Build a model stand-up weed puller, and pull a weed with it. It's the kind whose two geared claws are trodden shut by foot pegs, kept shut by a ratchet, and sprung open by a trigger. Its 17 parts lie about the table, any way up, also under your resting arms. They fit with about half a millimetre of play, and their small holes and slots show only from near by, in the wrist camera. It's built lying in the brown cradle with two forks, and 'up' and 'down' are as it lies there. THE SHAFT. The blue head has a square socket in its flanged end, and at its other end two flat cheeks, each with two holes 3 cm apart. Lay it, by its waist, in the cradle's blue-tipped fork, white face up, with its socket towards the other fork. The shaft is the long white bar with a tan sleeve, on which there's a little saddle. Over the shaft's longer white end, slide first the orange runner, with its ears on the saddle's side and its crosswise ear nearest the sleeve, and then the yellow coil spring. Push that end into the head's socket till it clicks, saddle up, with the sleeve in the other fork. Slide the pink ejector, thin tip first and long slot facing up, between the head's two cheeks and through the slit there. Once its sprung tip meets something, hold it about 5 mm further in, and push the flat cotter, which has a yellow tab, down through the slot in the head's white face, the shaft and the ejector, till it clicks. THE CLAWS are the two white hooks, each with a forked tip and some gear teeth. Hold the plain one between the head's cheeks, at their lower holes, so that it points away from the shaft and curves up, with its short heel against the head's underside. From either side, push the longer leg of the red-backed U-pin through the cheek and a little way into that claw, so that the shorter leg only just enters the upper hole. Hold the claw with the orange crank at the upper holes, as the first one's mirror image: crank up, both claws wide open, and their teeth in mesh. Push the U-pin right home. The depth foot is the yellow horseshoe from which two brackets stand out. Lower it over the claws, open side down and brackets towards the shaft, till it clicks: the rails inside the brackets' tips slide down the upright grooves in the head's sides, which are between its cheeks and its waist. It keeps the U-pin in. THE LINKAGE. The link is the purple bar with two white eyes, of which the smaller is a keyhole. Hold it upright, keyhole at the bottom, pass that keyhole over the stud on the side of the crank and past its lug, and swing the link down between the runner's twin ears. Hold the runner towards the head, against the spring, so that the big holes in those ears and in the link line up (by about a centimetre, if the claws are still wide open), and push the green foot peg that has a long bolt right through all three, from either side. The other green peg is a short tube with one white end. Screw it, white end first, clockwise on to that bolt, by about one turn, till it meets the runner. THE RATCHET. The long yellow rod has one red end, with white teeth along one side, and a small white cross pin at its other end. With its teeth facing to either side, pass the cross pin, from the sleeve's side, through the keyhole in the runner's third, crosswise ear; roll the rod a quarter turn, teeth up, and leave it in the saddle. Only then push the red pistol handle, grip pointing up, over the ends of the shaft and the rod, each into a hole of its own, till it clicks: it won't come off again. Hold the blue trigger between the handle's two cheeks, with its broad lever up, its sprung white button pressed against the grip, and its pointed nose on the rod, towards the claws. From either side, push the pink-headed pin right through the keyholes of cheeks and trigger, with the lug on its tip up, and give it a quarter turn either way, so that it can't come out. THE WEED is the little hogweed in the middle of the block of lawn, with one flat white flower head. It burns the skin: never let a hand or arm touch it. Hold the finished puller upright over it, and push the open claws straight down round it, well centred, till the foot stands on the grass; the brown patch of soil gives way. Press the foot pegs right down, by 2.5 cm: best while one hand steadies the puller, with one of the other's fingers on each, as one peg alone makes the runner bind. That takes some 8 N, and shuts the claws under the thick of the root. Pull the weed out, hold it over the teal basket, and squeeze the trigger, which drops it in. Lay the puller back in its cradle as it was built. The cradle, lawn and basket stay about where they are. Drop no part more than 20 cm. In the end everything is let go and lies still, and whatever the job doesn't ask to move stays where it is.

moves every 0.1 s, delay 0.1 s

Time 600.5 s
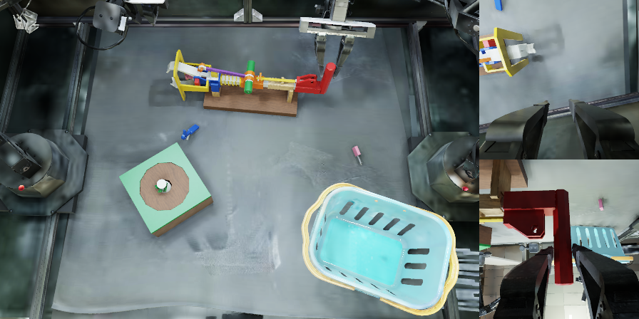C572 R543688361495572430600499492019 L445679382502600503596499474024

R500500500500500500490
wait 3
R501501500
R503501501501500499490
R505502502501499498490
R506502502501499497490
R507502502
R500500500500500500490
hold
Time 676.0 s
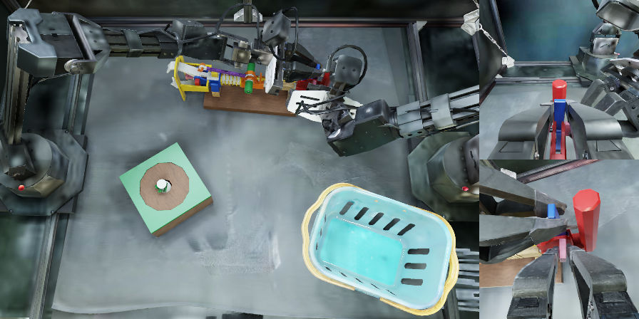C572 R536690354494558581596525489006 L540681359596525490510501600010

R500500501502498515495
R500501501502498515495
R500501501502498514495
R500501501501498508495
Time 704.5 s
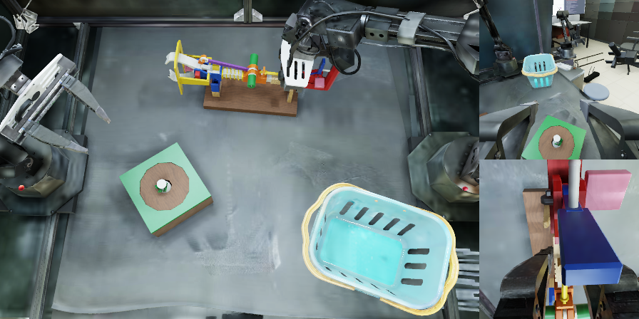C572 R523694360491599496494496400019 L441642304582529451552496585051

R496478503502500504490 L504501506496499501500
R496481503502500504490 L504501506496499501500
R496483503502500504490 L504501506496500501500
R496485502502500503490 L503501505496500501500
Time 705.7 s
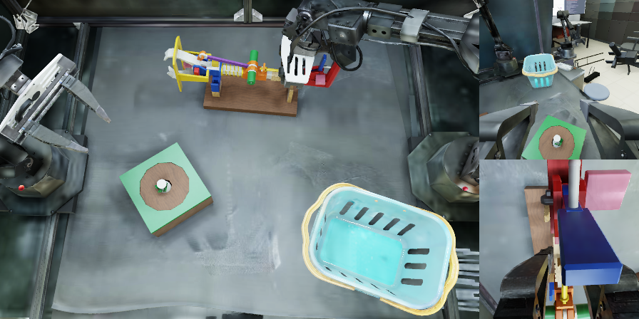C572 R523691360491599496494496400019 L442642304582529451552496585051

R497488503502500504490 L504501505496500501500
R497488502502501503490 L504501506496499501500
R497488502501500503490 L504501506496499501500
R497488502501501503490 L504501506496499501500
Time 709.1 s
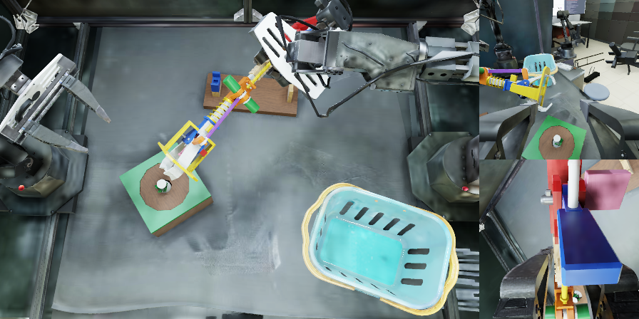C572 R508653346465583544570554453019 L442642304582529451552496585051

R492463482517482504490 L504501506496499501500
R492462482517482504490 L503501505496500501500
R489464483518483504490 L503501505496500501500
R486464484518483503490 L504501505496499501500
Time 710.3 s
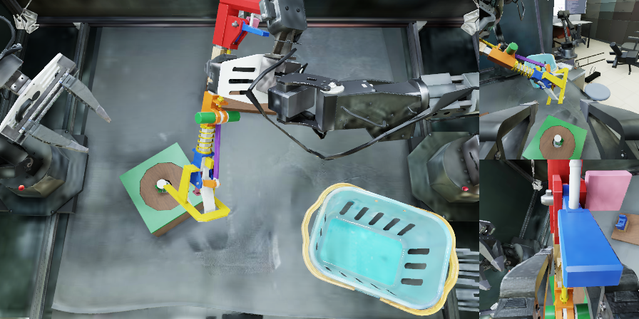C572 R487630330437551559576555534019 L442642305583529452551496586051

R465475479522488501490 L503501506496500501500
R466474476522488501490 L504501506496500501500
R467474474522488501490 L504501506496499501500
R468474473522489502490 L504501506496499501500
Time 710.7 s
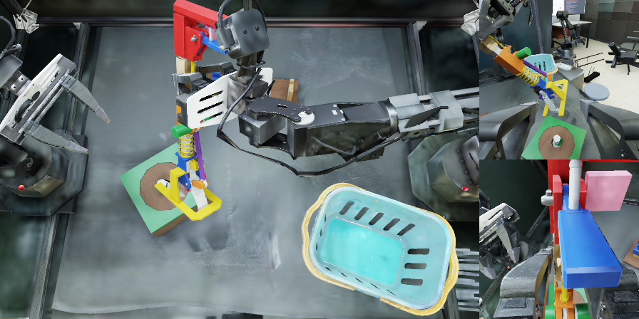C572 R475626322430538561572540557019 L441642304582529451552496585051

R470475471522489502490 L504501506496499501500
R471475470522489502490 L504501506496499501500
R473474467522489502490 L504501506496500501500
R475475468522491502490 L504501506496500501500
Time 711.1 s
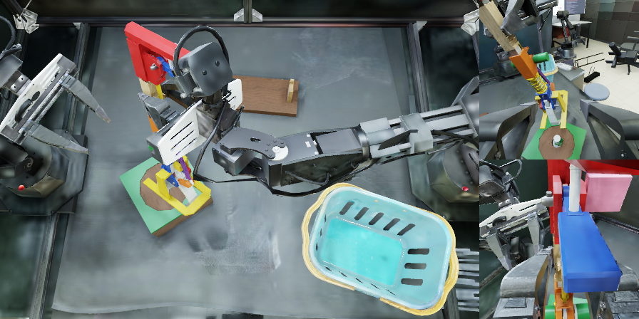C572 R464622313424524560564522573019 L441642304582529451552496585051

R484478476515494503490 L504501506496500501500
R488479478513494504490 L504501506496499501500
R489480480513495503490 L504501506496499501500
R489481481513495503490 L504501506496500501500
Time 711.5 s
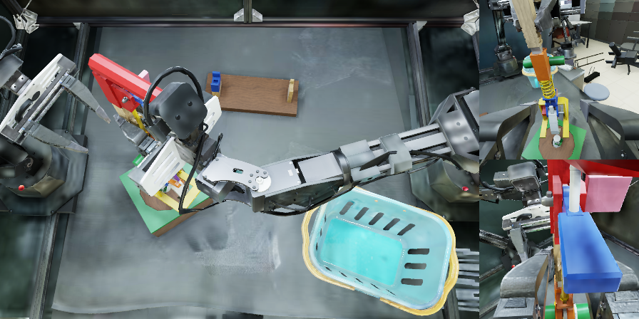C572 R457621304419514557559506581019 L442642304582529451552496585051

R492481482510495504490 L504501506496500501500
R497485488506497504490 L504501505496499501500
R500489493504498504490 L504501506496499501500
R501491496502499503490 L504501506496500501500
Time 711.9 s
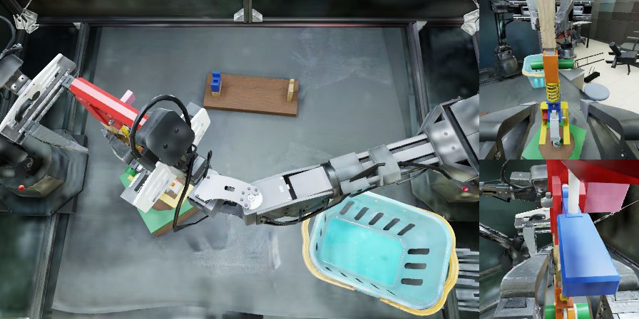C572 R454621299417508555555498583019 L442642304582529452552496585051

R501495497502499503490 L504501506496500501500
R502498496502499502490 L504501506496499501500
R502499496 L504501505496499501500
R502497496 L504501505496499501500
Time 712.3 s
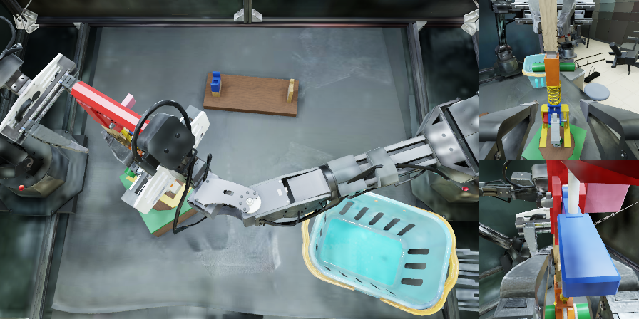C572 R454623299417507555555498583019 L442642304583529452552496586051

R502495496 L503501505496500501500
R502492497 L503501505496500501500
R502491497 L503501506496500501500
R502491497 L504501505496500501500
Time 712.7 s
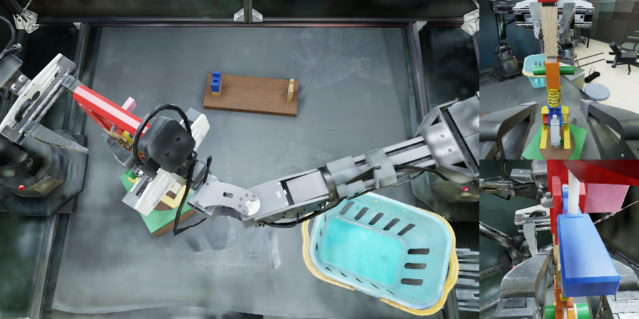C572 R454624299417507555555497583019 L442642304583529452552496585051

R502490497 L504501506496500501500
R503490497 L504501506496499501500
R503490497 L504501506496499501500
R503489497501499502490 L504501506496499501500
R503489497501499503490 L504501506496500501500
R503489497501499503490 L504501506496500501500
R503489497 L504501506496499501500
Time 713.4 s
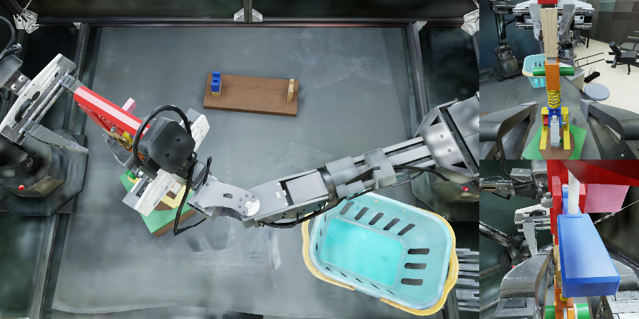C572 R454624299417507555555497583019 L442642304582529452552496585051

R503488497 L504501506496499501500
R503488497 L504501506496499501500
R503488497 L503501505496500501500
R503488497 L503501505496500501500
R503488497 L504501506496500501500
R502490497 L504501506496499501500
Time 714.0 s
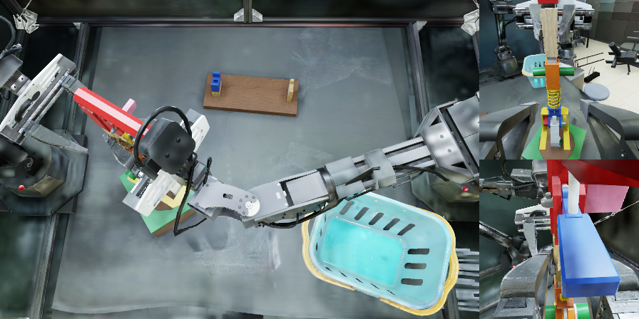C572 R454624299417506555555497583019 L441642304582529451552496585051

R503491498 L504501506496499501500
R503491500 L504501506496499501500
R502492501 L504501506496499501500
R503491501 L504501506496500501500
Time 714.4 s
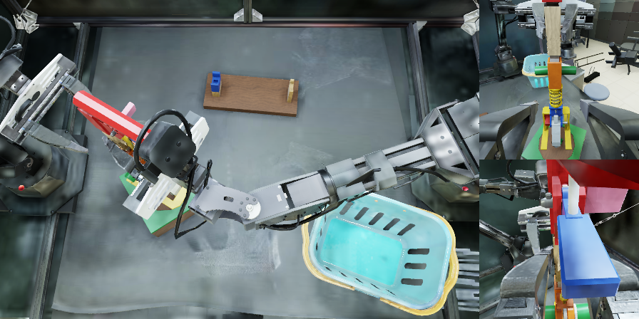C572 R454624298416505555554497584019 L442642304582529451552496585051

R503491501 L504501506496500501500
R503491501 L504501506496499501500
R503491501 L504501506496499501500
R503491501 L504501506496499501500
R504497501500499502490 L504501506496500501500
R505500501501499503490 L504501505496500501500
R504501502 L504501505496499501500
R502503502 L504501506496499501500
R502503502500500502490 L504501506496500501500
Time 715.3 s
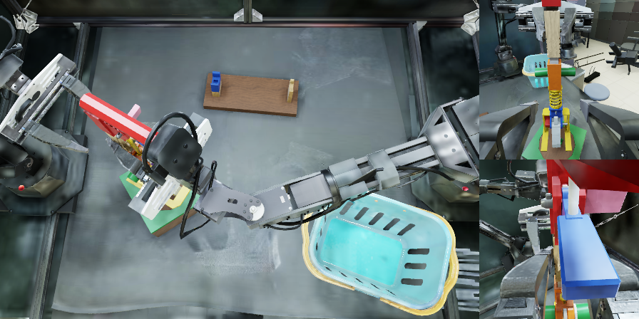C572 R455625297416503554554497584019 L442642304583529452552496586051

R502503502 L503501505496500501500
R502503502 L504501506496499501500
R502504502 L504501506496499501500
R502504502 L504501506496499501500
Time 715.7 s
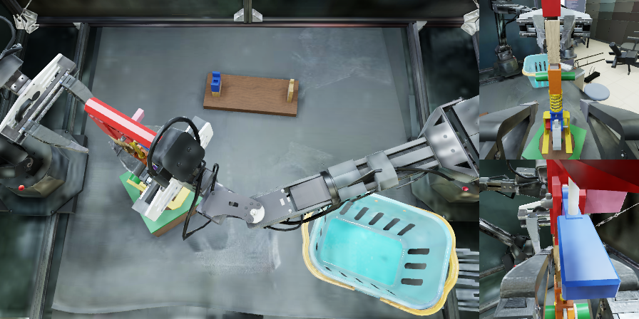C572 R455628297415502553553498585019 L442642304583529452552496586051

R501502502 L503501505496500501500
R501499502 L503501505496500501500
R501498502 L504501505496500501500
R501498502 L504501506496499501500
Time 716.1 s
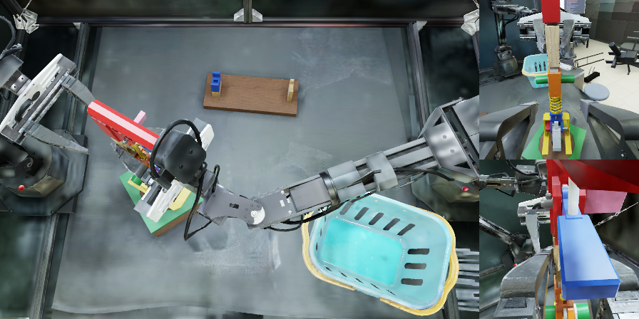C572 R455629297415502553553498585019 L442642304582529451552496585051

R501498502 L504501506496499501500
R501498502 L504501506496499501500
R501497502 L504501506496499501500
R501497502 L504501506496500501500
R501497502 L504501506496500501500
R501497502 L504501506496499501500
R501497502 L504501506496499501500
R501497502 L504501505496499501500
R500498502 L503501505496500501500
L503501505496500501500
L504501506496500501500
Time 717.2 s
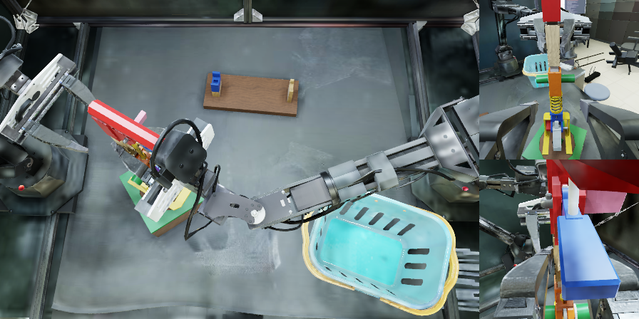C572 R455629297415502553553498585019 L442642304583529452552496586051

L504501506496499501500
L504501506496500501500
L504501506496500501500
L504501506496500501500
L504501506496499501500
L504501506496499501500
L503501504497499501500
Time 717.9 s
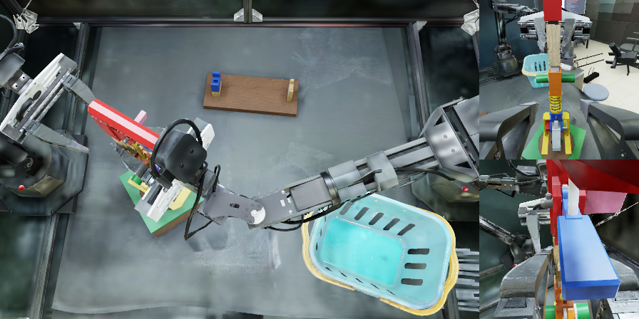C572 R455629297415502553553498585019 L442643305582529451552497585051

L503500504497499501500
L503500504
L502500504
L502500504
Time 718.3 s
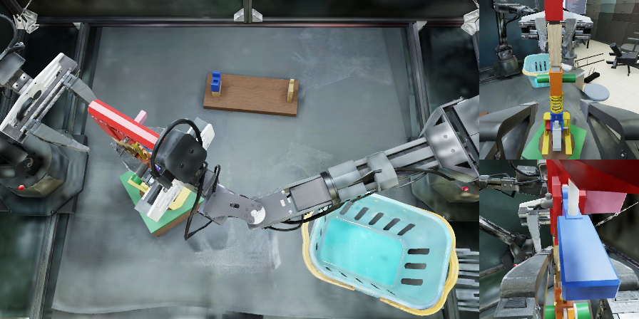C572 R455629297415502553553498585019 L442643305583529451551497586051

L502500504
L503500503
R500502500501500501490 L503500503
R500504502 L502500504
R500506501501501501490 L502500503
R499512501 L502500503
R499514501 L502500504
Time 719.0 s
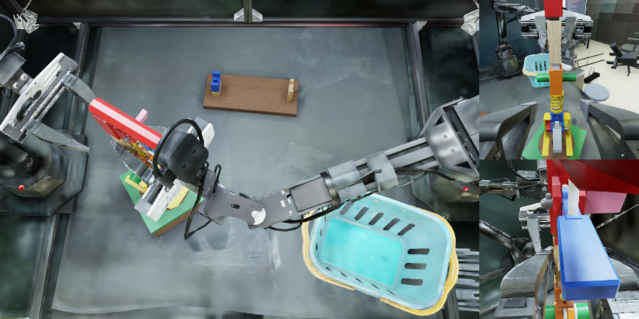C572 R455628298416500554554499584019 L442643305583529452551497586051

R499518500 L502501504
R499517499 L502500503
R498515500501500497490 L503500503
R498514499 L503500503
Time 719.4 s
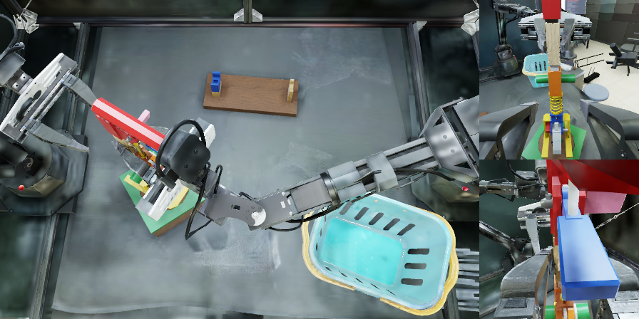C572 R456629298416499554554499584019 L442643305582529451551497586051

R498514499 L502500504
R498514499 L502500503
R498514499 L502500503
R498514499 L502500503
R498512499 L502500504
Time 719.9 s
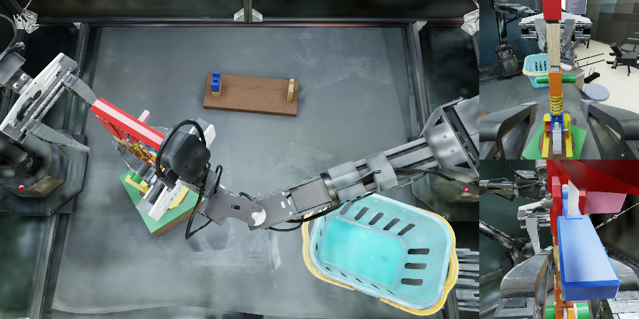C572 R456629298416499554554499584019 L442643305583529452551497586051

R498511499 L502501503
R499507501 L503500503
R499505500 L503500503
R499505500 L502500504
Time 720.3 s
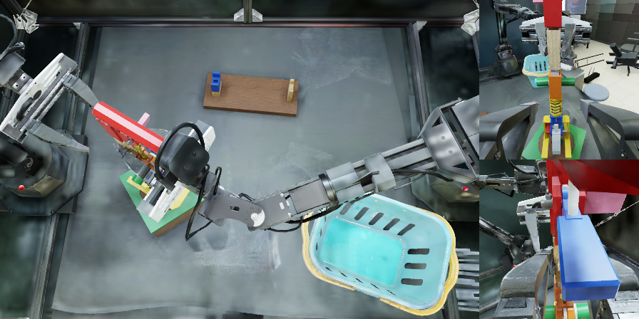C572 R455631298416500554554498584019 L442643305583529452551497586051

R499504500 L502500503
R499504500 L502500503
R499504500 L502500503
R499504500 L502500504
R499503501 L502500503
R500502500 L502500503
L503500503
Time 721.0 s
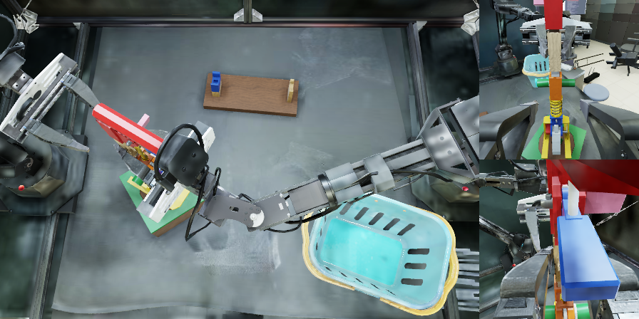C572 R455632298416500554554498584019 L442643305583529451551497586051

L503500503
L502500503
L502500503
L502500503
L502500503
L502500503
L502500503
L502500503
R500503500 L502500503
R500506501 L502500502
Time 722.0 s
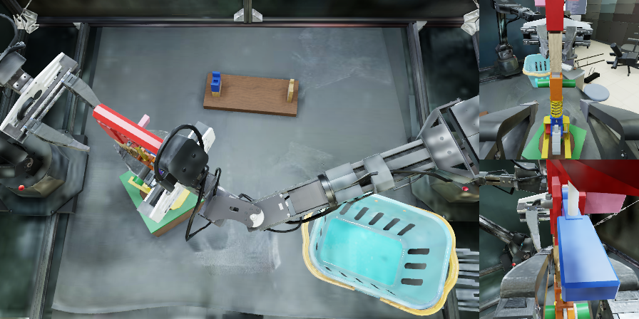C572 R455632298416501554554498584019 L442643305583529452551498586051

R500506501 L501500502
R499507501 L501500502
R499508502 L501499502
R499507502 L501500502
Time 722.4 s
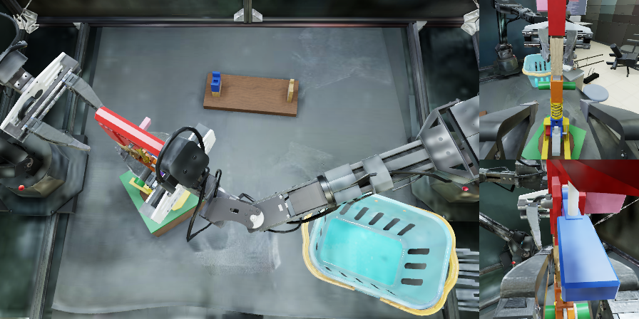C572 R455634298416501554554498584019 L442643305582529451551499586051

R500507502
R500509502499501499490
R499509502 L501499501
R499510502 L501500502
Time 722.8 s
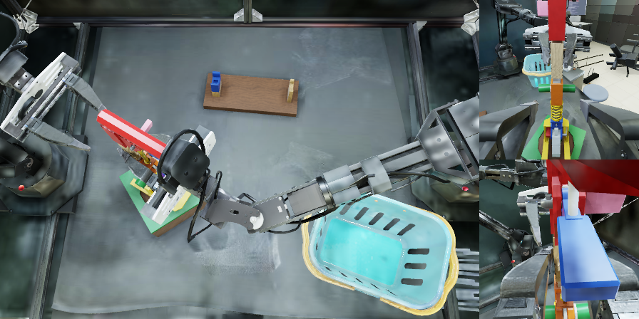C572 R455636298416501554554498584019 L442643305582529451551499586051

R500511502
R500509502
R499509502
R499509501
